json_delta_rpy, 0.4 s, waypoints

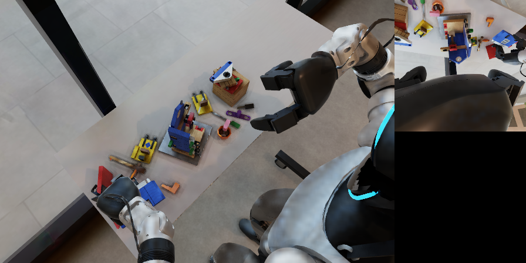R 209 -76 294, 52 32 -79, -39 92 11, 92, tips -25 29 129, -30 135 124, -51 43 53. L 319 224 70, -5 -4 -100, 98 -19 -4, 66, tips 22 39 129, 21 113 127, 47 33 51. Camera 134 191 719, 28 -30 -91, -73 -68 0

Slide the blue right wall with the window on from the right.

{"right": {"position": {"x": 5.1, "y": 86.0, "z": -7.8}, "rotation": {"roll": -2.0, "pitch": 8.4, "yaw": 4.2}, "grip": 0.98, "thumb": {"thumb_x": 0.1, "thumb_y": 0.8, "thumb_z": 0.2}, "index": {"index_x": 0.2, "index_y": -0.7, "index_z": 0.1}}, "left": {"position": {"x": -35.6, "y": -88.5, "z": 80.7}, "rotation": {"roll": -11.0, "pitch": 8.8, "yaw": -24.3}, "grip": 0.43}}
